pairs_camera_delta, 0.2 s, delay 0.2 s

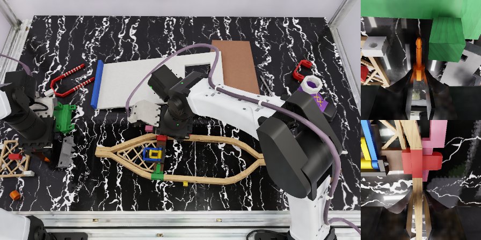R -4 45 766, -27 43 86, 5 -89 45, 13. L -369 98 738, -2 45 89, 100 -4 4, 15. Camera 724, 1 -45 -89

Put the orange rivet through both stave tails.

R: rotation rx=+0.1 ry=-0.1 rz=+0.0 grip=-13 | L: position x=+11 y=+5 z=-42 rotation rx=+0.1 ry=+0.0 rz=+0.1 grip=-13
